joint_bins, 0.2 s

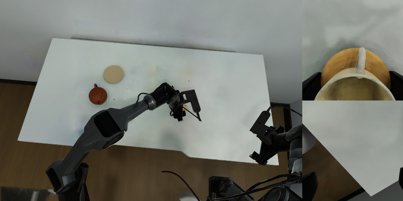R joints -28 77 -43 3 57 -97, 180 -432 126, 2 -1 -100, 82 -58 2, 99. L joints -37 139 -112 -10 50 27, 349 -121 34, 12 -32 -94, -95 -30 -1, 72. Camera 54 -6 872, 35 2 -94, 9 -100 1

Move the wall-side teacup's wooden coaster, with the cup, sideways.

128 128 128 128 128 128 255 120 135 113 128 136 132 157
